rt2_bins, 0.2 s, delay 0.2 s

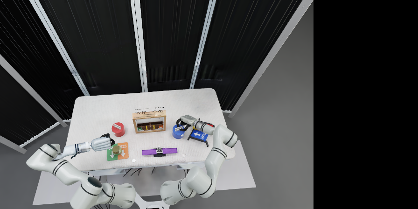R 423 -223 83, -39 70 -59, 87 49 0, 14, tips -14 99 104, -32 114 132, -29 87 77, -41 86 60, -60 81 54. L 346 249 164, 52 -10 -85, -20 -98 0, 19, tips 16 96 109, 41 113 136, 36 84 80, 49 85 63, 64 81 53. Camera -121 -46 1233, 55 -2 -83, -6 -100 -1

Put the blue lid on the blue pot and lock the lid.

0 127 129 128 128 128 130 176 127 126 132 128 132 130 128 128 128 128 128 128 128 128 128 127 109 143 126 130 125 255 126 130 122 126 120 124 128 128 128 128 128 128 128 128 128
